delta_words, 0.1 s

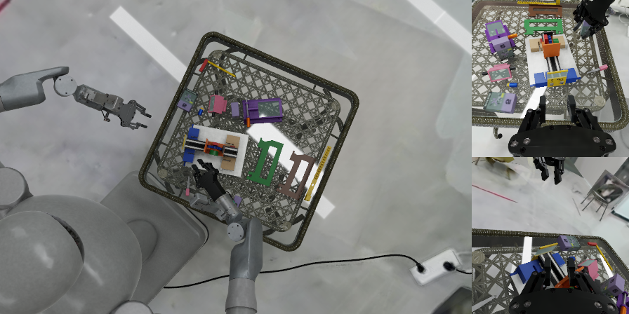R -124 1346 107, -56 20 81, 67 -47 58, 22. L -297 1305 252, 82 49 -30, -35 0 -94, 30. Camera 1491, 0 99 10, 100 0 0

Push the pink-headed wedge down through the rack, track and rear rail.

R left 3 down 3 near 2 tipaway 2 ccw 7 tipright 4 close 1 L right 0 open 1
